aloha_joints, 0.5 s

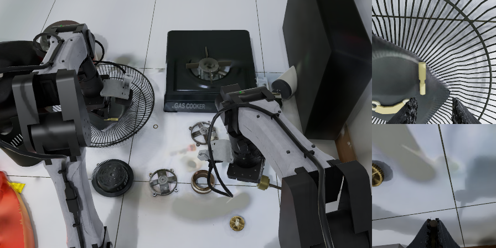R joints 21 91 66 -73 12 -58, 231 -127 93, -6 -24 -97, 98 -20 -2, 6. L joints 15 123 104 -74 7 99, 390 265 68, -4 -14 -99, -99 -10 5, 33. Camera -96 -17 779, 55 7 -83, 12 -99 0
[0.262, 2.150, 1.810, -1.293, 0.125, 1.722, 0.35, 0.361, 1.581, 1.147, -1.279, 0.203, -1.005, 0.07]

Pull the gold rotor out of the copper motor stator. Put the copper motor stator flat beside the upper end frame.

[0.273, 2.158, 1.815, -1.246, 0.169, 1.736, 0.34, 0.497, 1.686, 1.080, -1.066, 0.234, -1.132, 0.00]
